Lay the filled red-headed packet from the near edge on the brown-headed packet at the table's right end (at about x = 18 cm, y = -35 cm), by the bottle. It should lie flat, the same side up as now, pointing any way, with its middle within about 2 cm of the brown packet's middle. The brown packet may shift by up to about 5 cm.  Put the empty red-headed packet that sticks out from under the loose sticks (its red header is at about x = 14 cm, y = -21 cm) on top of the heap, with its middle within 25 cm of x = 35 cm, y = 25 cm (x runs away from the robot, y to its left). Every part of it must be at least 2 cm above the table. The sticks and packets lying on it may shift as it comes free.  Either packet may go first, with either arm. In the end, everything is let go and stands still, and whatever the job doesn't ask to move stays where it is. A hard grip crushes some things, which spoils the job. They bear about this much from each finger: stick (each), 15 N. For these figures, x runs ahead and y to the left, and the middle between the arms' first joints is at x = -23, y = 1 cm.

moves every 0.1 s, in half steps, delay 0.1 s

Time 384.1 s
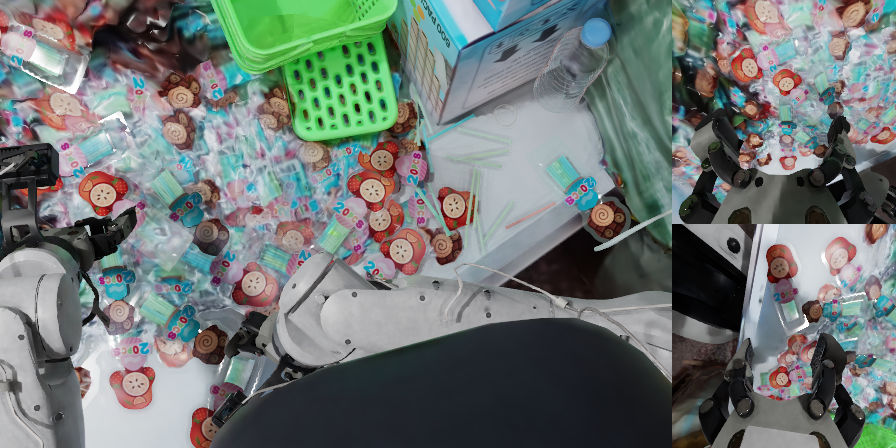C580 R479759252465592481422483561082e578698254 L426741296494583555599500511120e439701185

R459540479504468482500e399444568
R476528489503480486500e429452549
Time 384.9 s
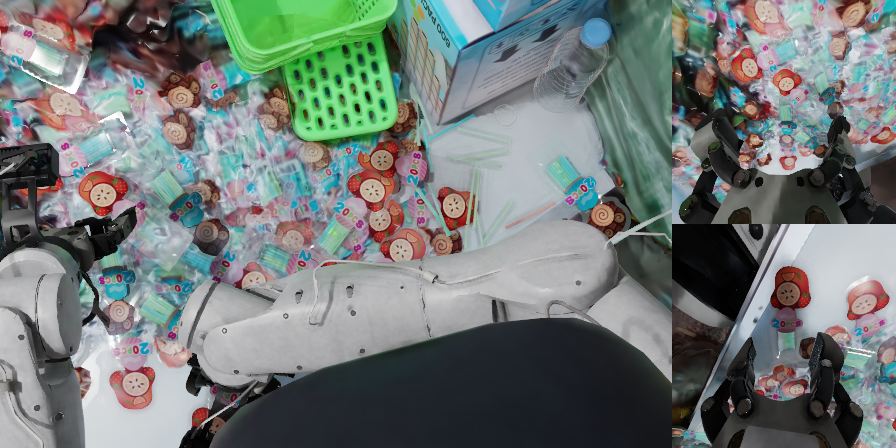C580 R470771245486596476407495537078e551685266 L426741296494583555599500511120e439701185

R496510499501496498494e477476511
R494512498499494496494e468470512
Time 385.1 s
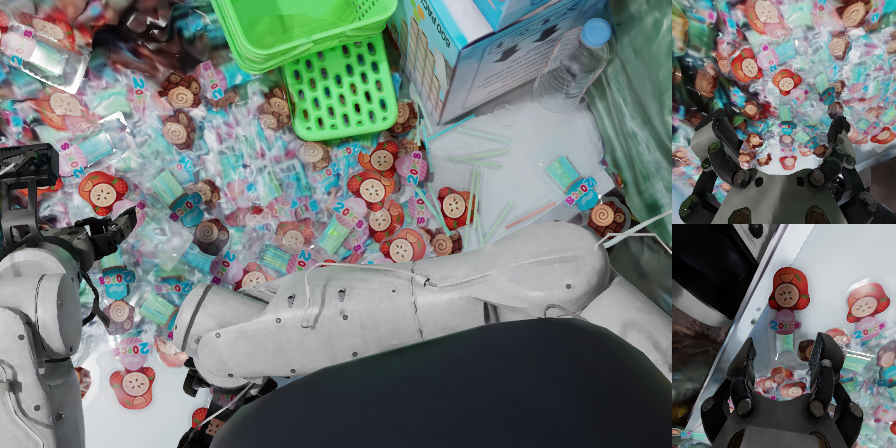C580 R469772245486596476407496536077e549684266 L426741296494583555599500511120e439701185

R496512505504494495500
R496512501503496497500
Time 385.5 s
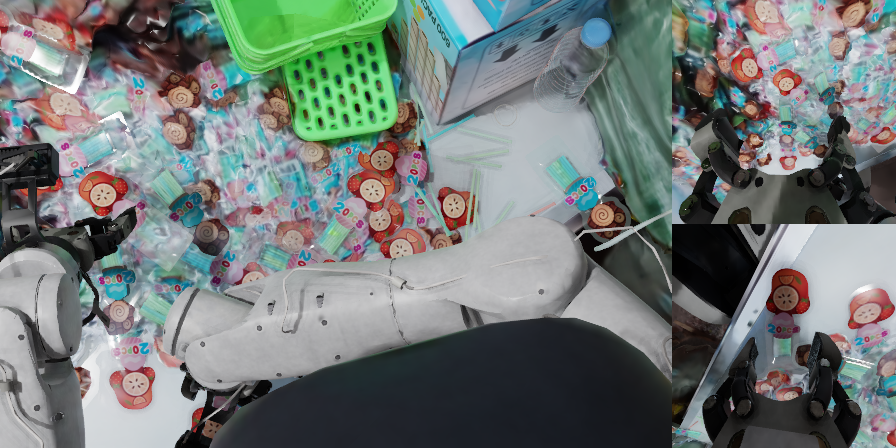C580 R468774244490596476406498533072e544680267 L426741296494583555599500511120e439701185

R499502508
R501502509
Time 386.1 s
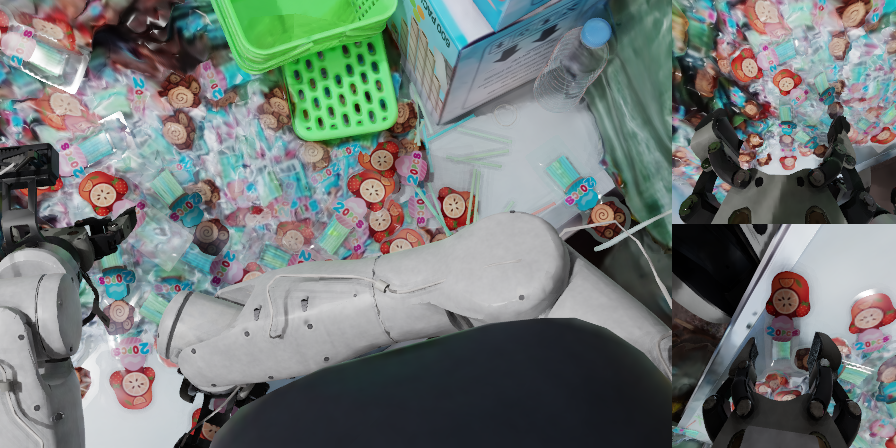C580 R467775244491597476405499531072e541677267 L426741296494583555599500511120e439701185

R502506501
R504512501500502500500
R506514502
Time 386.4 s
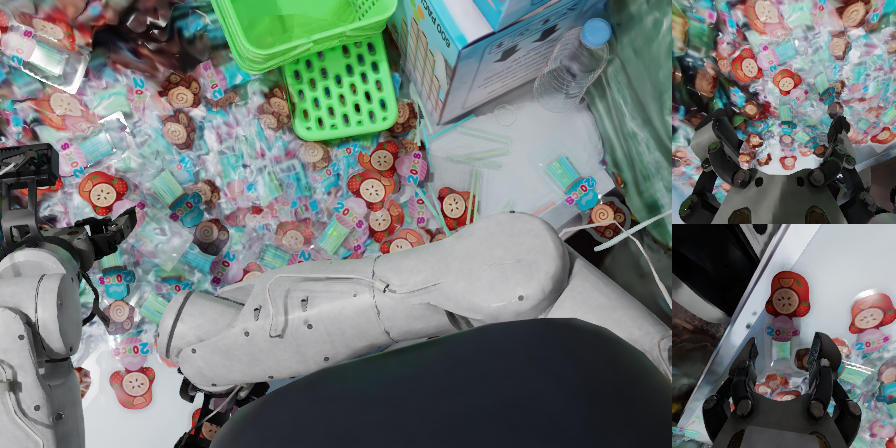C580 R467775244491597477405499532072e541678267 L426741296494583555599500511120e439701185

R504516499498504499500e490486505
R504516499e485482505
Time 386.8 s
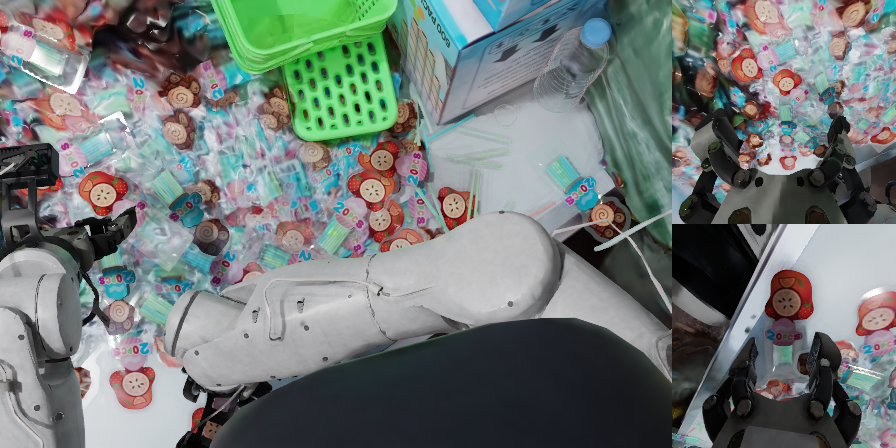C580 R468778244490597476406499534072e539676267 L426741296494583555599500511120e439701185

R499510502
R501510498
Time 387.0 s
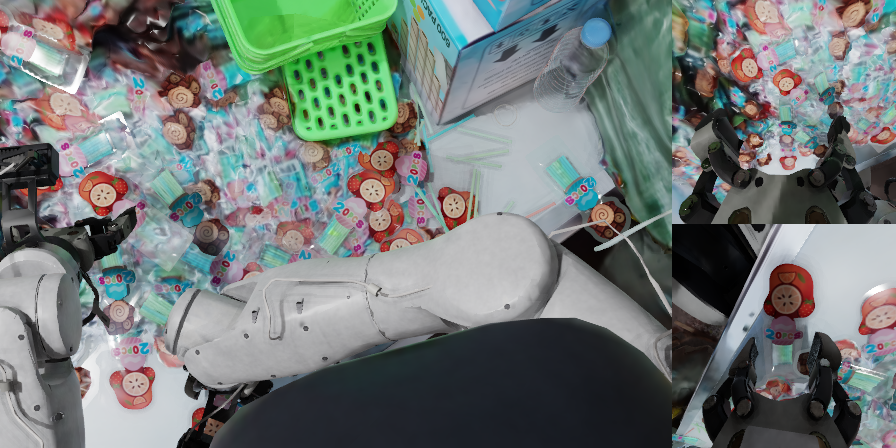C580 R468779245490597476406499534072e539676267 L426741296494583555599500511120e439701185

R501510496e489490500
R501510496e487488500
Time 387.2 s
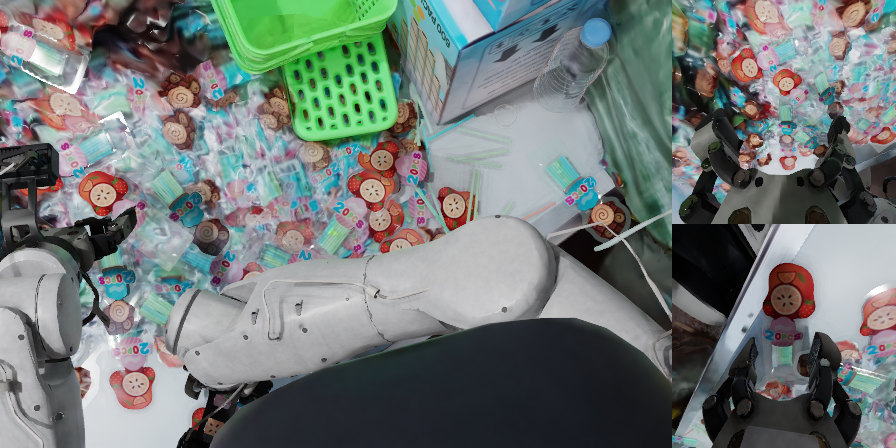C580 R468780244490597476406499534072e538676267 L426741296494583555599500511120e439701185

R501508504
R501508504
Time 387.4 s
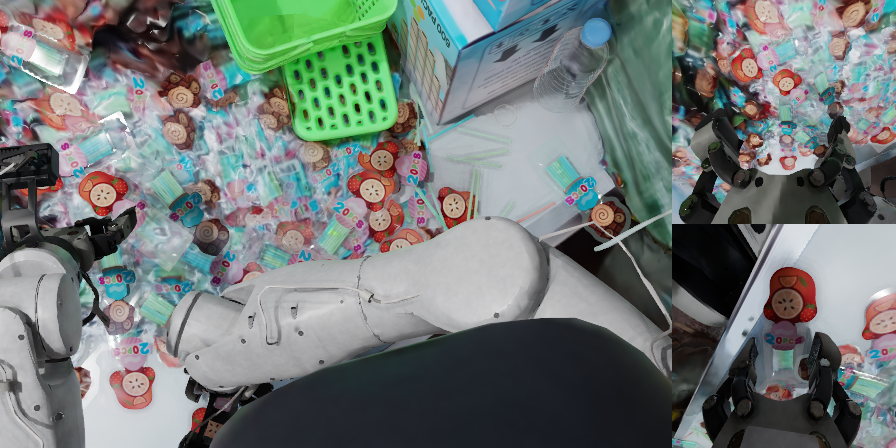C580 R468781244490596476406499534072e537675267 L426741296494583555599500511120e439701185

R500500500
R500500500
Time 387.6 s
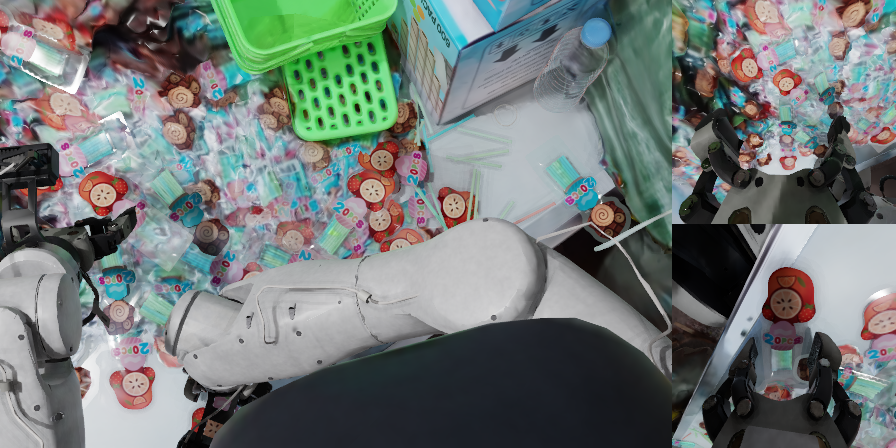C580 R468781244490596476406499533073e536675266 L426741296494583555599500511120e439701185

hold
hold
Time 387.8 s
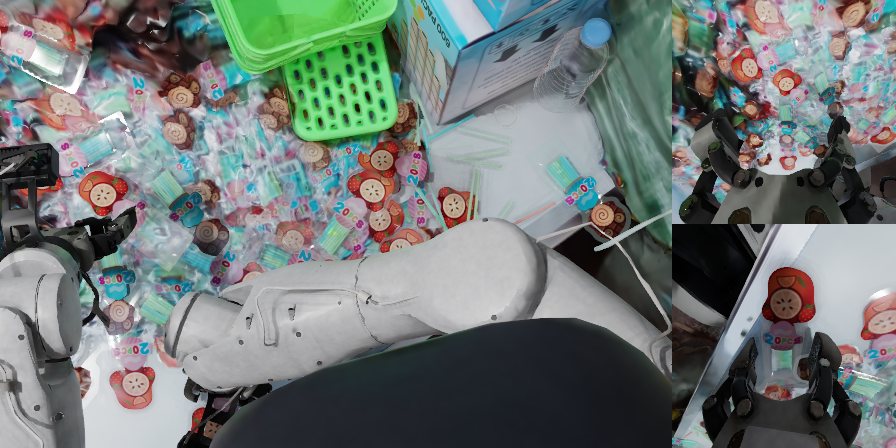C580 R468781244490597476406499533072e536675266 L426741296494583555599500511120e439701185

R500498500498500499494
R500496500498500499494
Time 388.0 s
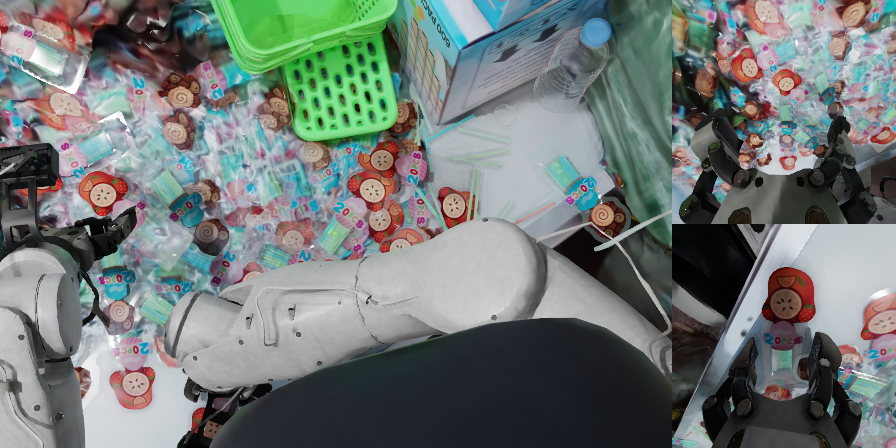C580 R468781244491597476406499533071e536675266 L426741296494583555599500511120e439701185

R499496502500500500488
R500496500499500502488
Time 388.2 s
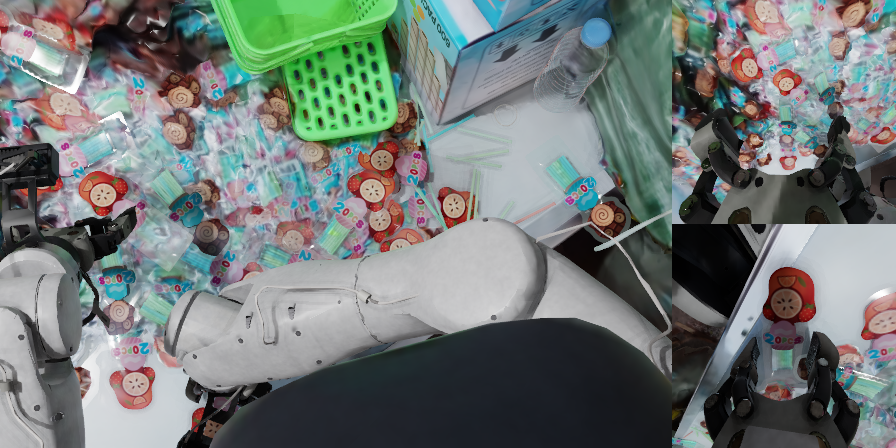C580 R468781244491597476406499533066e536674267 L426741296494583555599500511120e439701185

R499498497499500502488
R500498500500500500488e492488504
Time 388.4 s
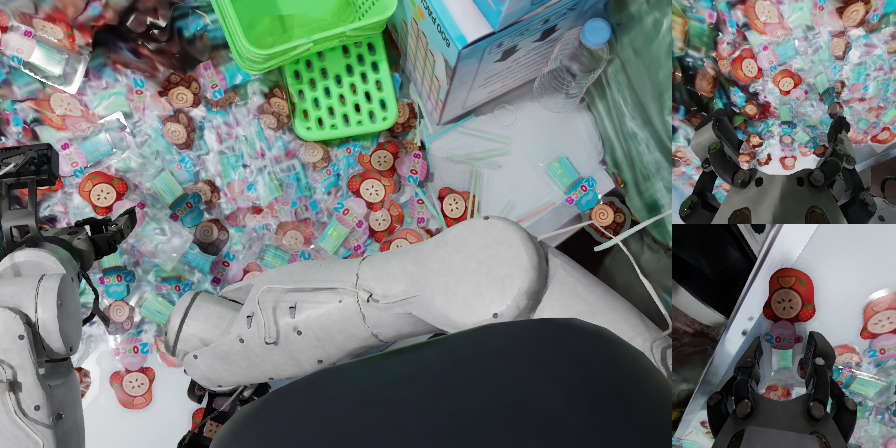C580 R468780244490596476406499533057e536674267 L426741296494583555599500511120e439701185

R500498500500500500488e490488503
R501500503500498500488
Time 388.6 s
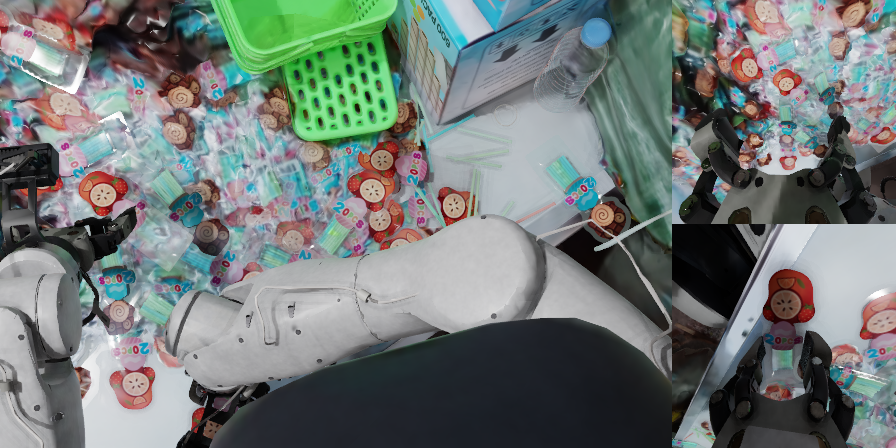C580 R468780244490596475406499534049e536673267 L426741296494583555599500511120e439701185

R501500498500500500491
R500500500500502500494
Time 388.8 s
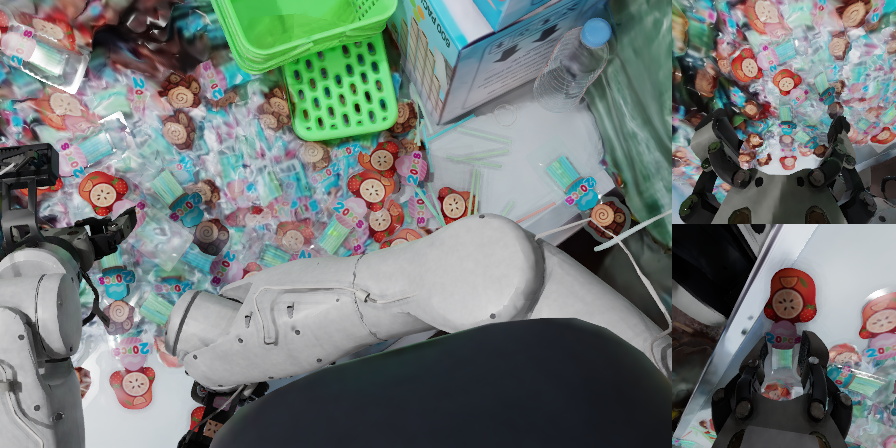C580 R468780244490597476406499533043e536673267 L426741296494583555599500511120e439701185

R499500497498500499495
hold
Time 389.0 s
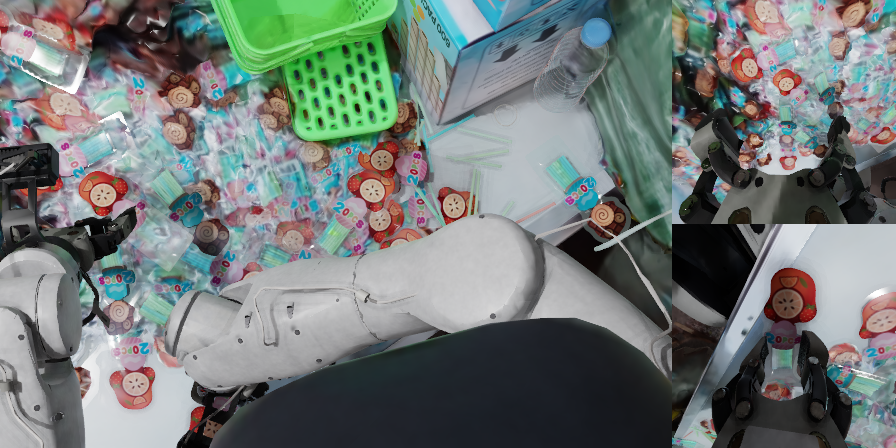C580 R468780244490596475406499534043e536673267 L426741296494583555599500511120e439701185

R499500502500500500506
hold
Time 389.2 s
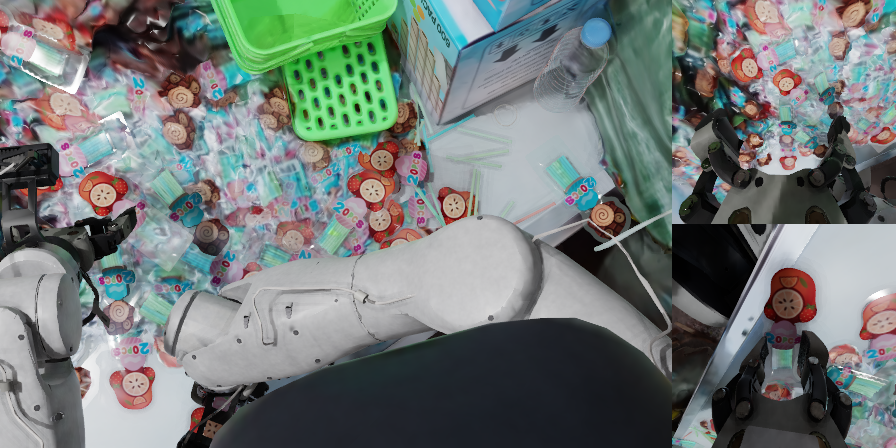C580 R468780244490596475406499533043e535673267 L426741296494583555599500511120e439701185

hold
hold
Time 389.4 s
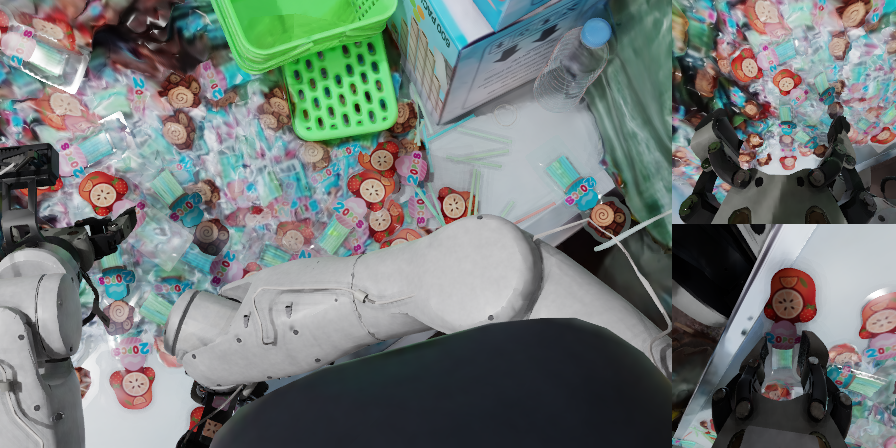C580 R468780244490596475406499533043e536673267 L426741296494583555599500511120e439701185

hold
R504482501
R505462504
R514440515502508501500
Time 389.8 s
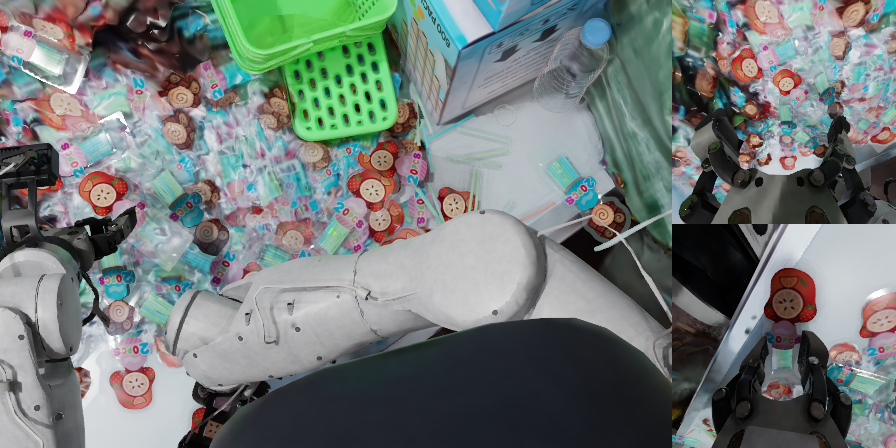C580 R468778244491596475406500533043e537671269 L426741296494583555599500511120e439701185

R524428523502516501500
R537446532499526502500
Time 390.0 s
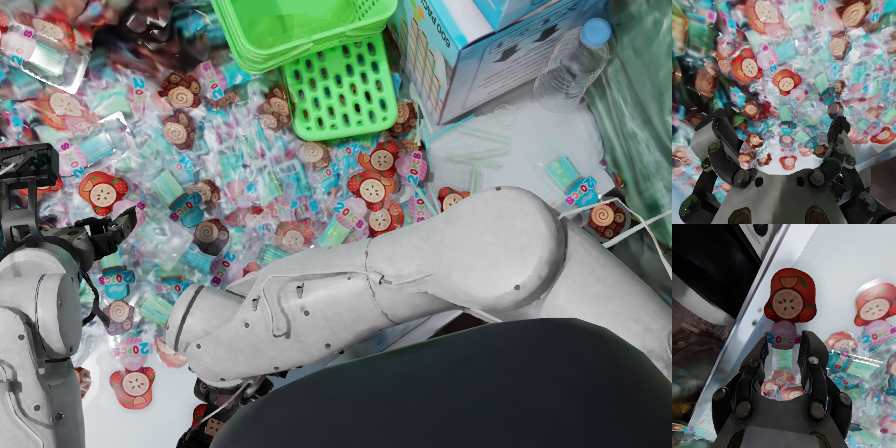C580 R470772246490597476407500538043e540668273 L426741296494583555599500511120e439701185

R542468538499534502500
R549486541500536500500
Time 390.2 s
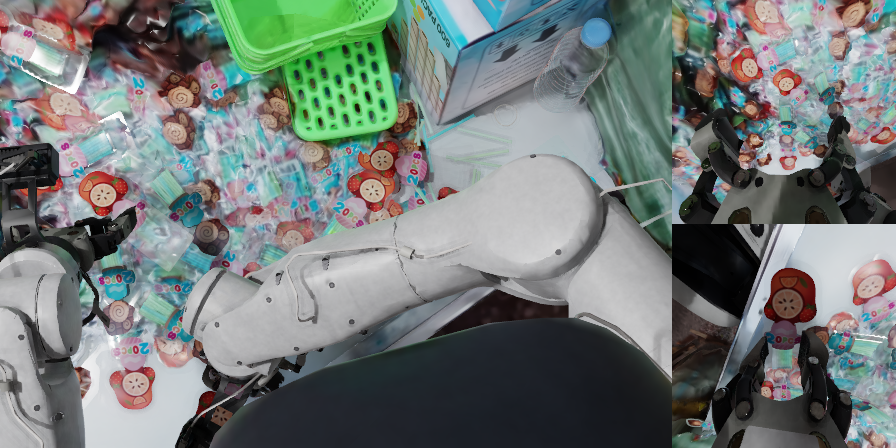C580 R474767249487596477412499548043e547666278 L426741296494583555599500511120e439701185

R545490539500536500500
R546494538500538500500
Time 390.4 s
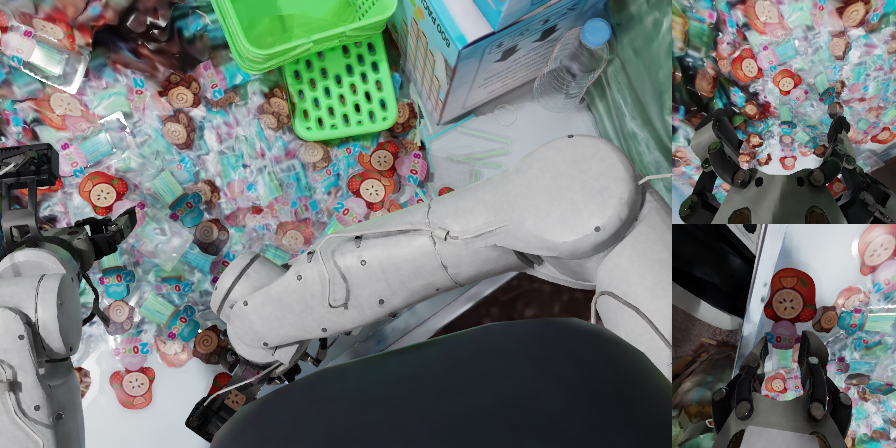C580 R479766253484597479419499559043e554665282 L426741296494583555599500511120e439701185

R544492537499538502500
R546494538499536502500
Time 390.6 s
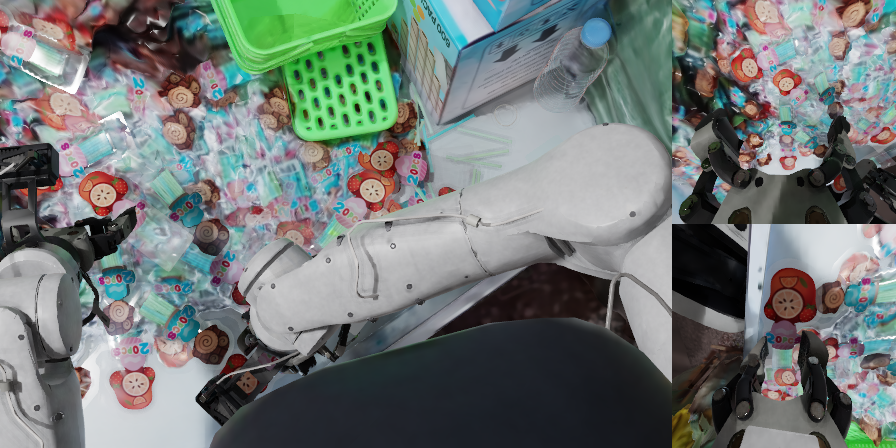C580 R483766257481597482429499570043e561665283 L426741296494583555599500511120e439701185

R545494539500538500500
R546494538500538500500
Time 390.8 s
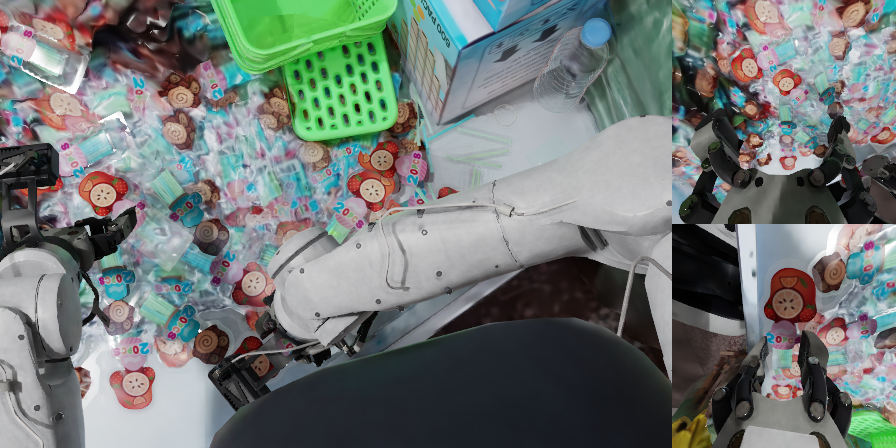C580 R488765261478596485439499579043e568665285 L426741296494583555599500511120e439701185

R544494537500538500500
R547494536498538499500
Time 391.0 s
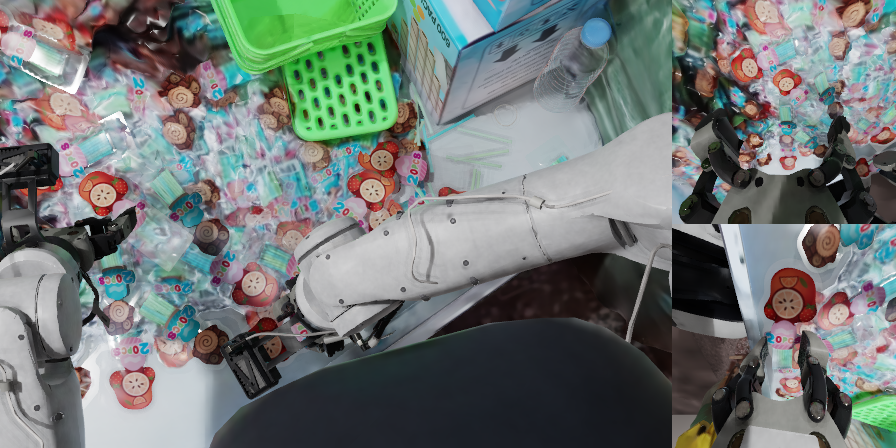C580 R493765265477597489451499587043e574664285 L426741296494583555599500511120e439701185

R545494535498536499500
R547496536500538500500e564510487
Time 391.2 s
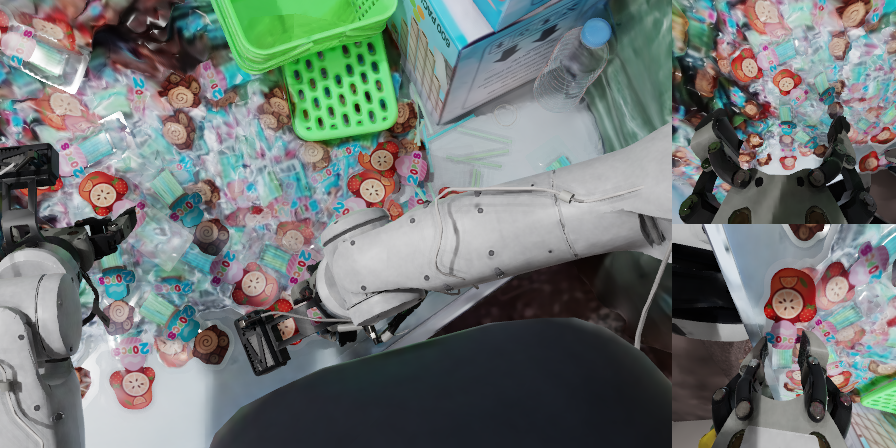C580 R497764269476597492464499593043e580664285 L426741296494583555599500511120e439701185

R547496534499538502500e565512483
R549498530497538501500
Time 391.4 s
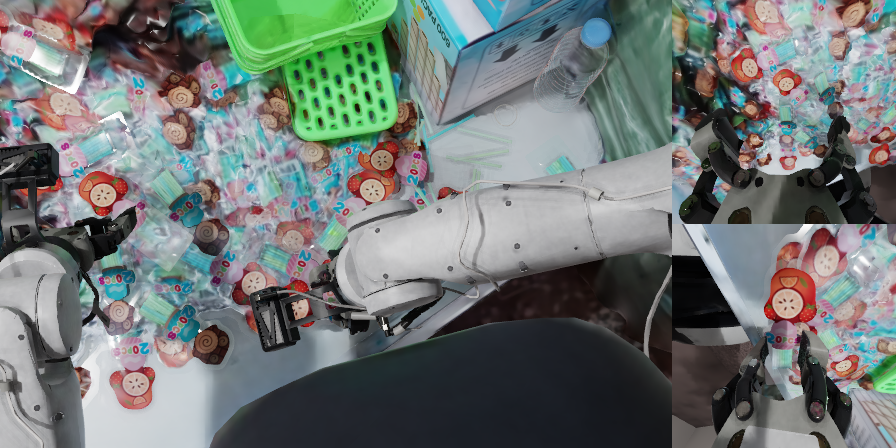C580 R502764273475597496477499597043e587665284 L426741296494583555599500511120e439701185

R550498533500538500500
R552498533500538500500
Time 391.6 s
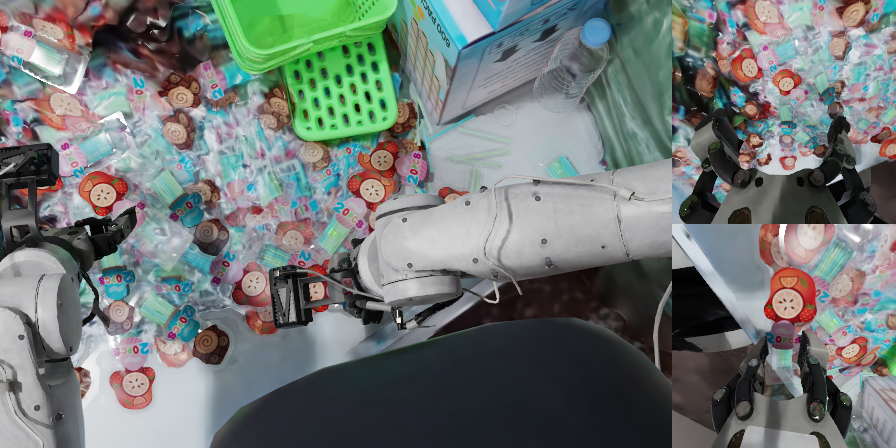C580 R507764277474597499491499600043e593665282 L426741296494583555599500511120e439701185

R553500531498538499500
R553500531500538500500
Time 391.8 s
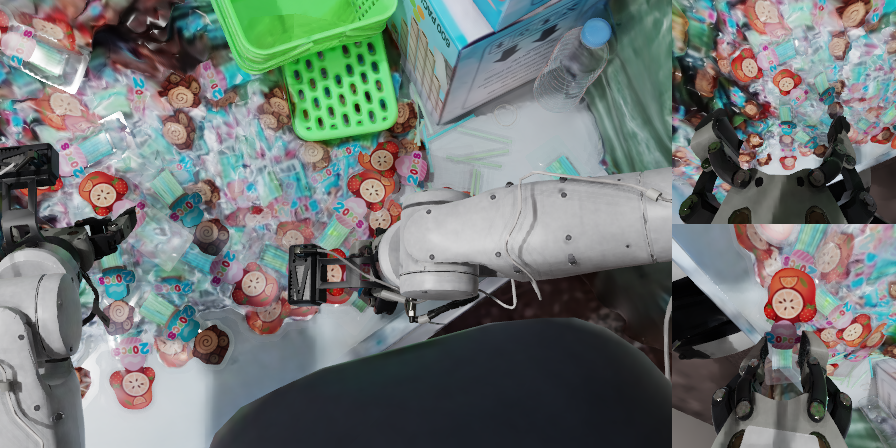C580 R512764281474597503506499600043e598665280 L426741296494583555599500511120e439701185

R553500530499538502500
R556500528499538502500e553506470
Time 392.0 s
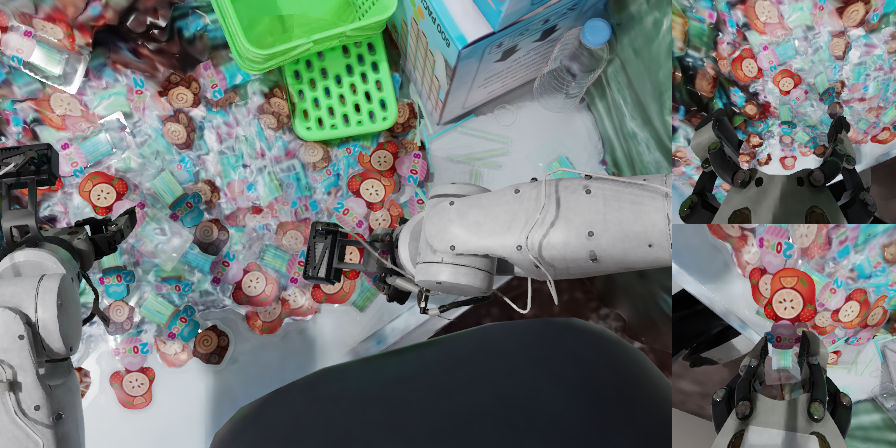C580 R517764284475597506520499598043e603664278 L426741296494583555599500511120e439701185

R557500531500538500500e549506469
R558502527498538499500
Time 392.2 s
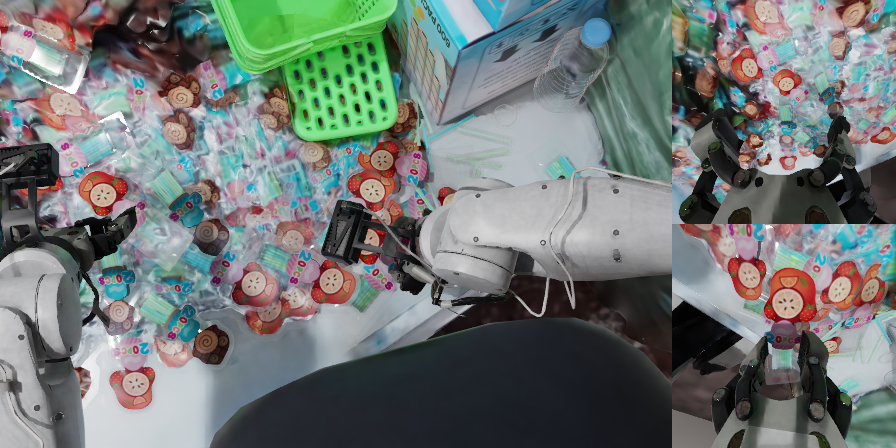C580 R523763288476596510533499594042e608665276 L426741296494583555599500511120e439701185

R561502526500538500500
R563504527500538500500
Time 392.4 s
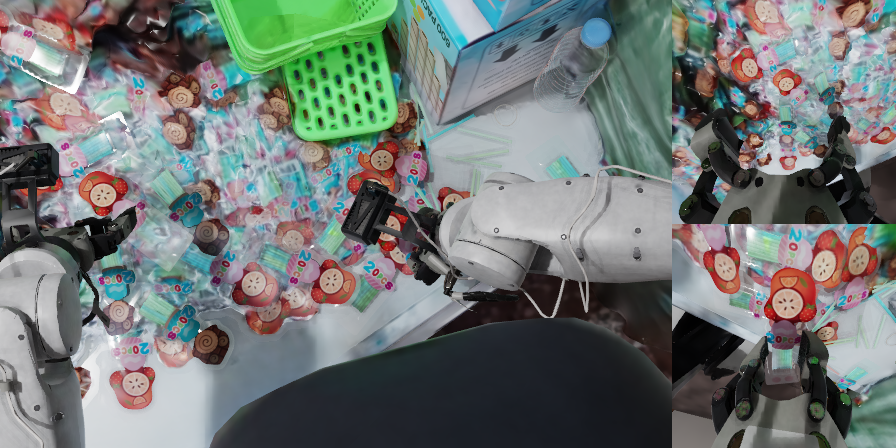C580 R529764291478597513546499589042e612664273 L426741296494583555599500511120e439701185

R563504525500536500500
R565504525500538500500
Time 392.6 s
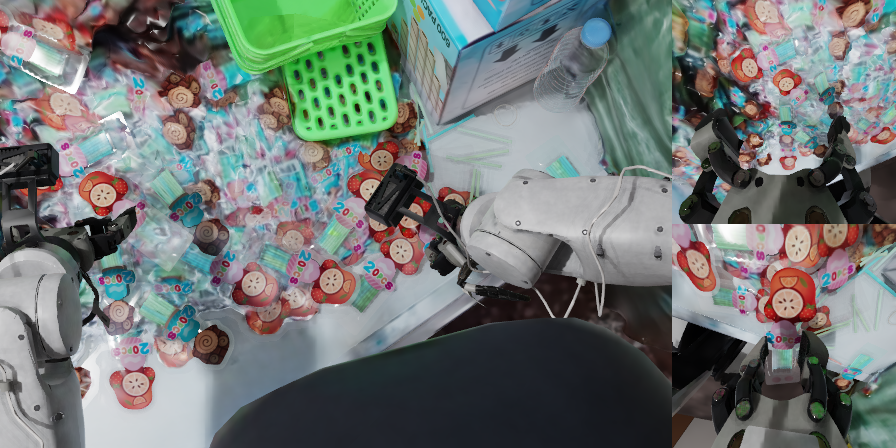C580 R535764294480597516558499581042e616664270 L426741296494583555599500511120e439701185

R566506523500538500500
R566506523500536500500
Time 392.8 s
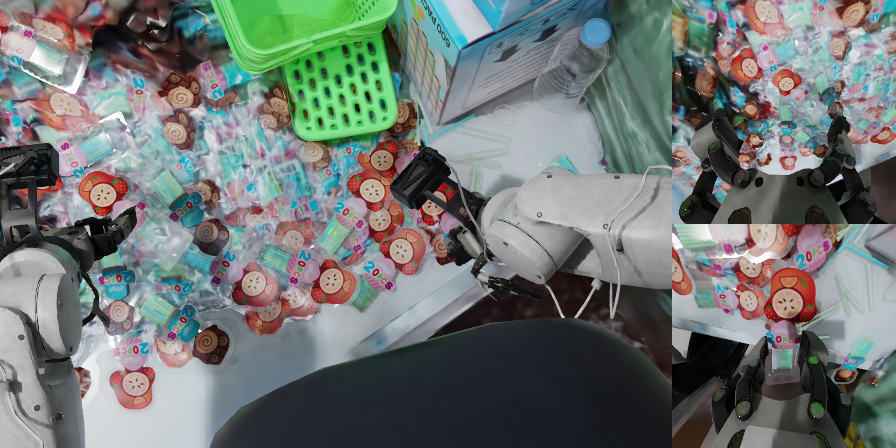C580 R542764297482597519569499572042e620663267 L426741296494583555599500511120e439701185

R558504521500532500500e528502470
R543504517500524500500e519504475
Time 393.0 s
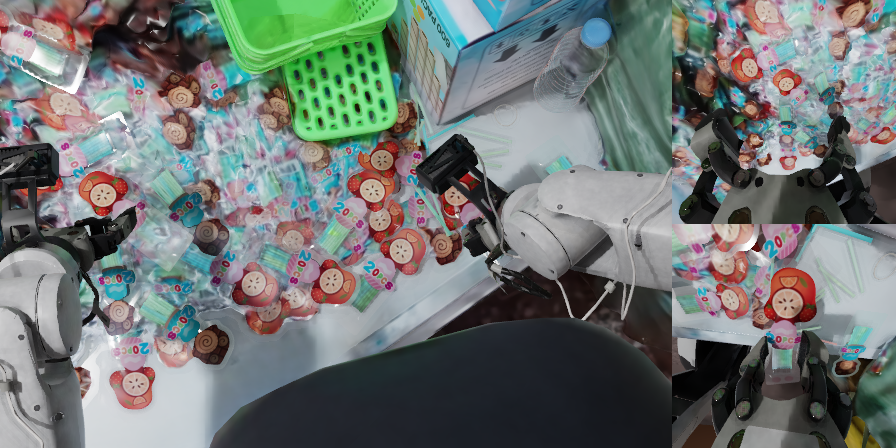C580 R548765299484596521578499563042e623662265 L426741296494583555599500511120e439701185

R534504512500520500500
R532504511500518500500
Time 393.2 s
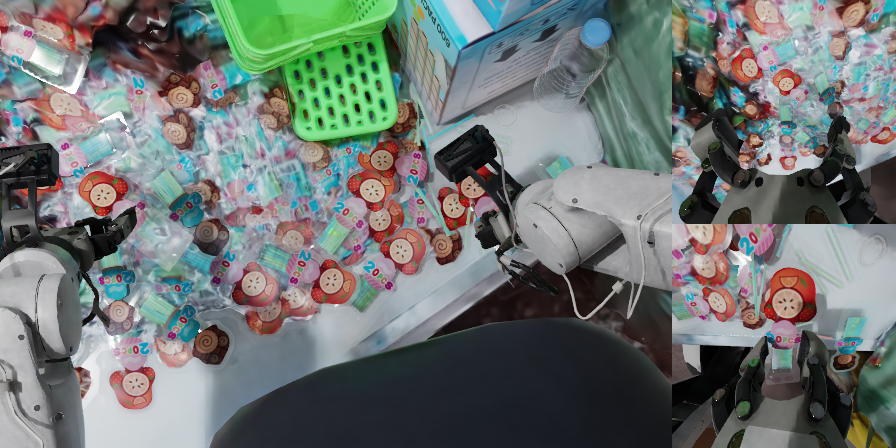C580 R552765301486596522582499557042e625662263 L426741296494583555599500511120e439701185

R529502513500516500500
R526502511500514500500
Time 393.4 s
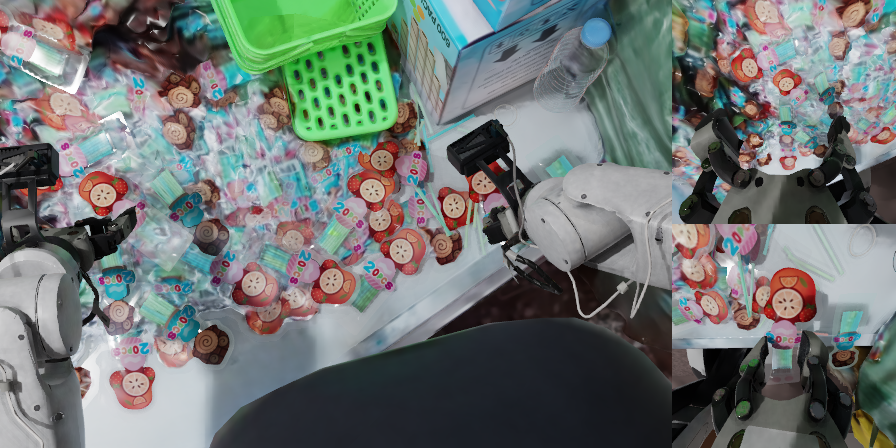C580 R555765302487596523586499551042e626662261 L426741296494583555599500511120e439701185

R520502509500510500500
R515502505501508498500
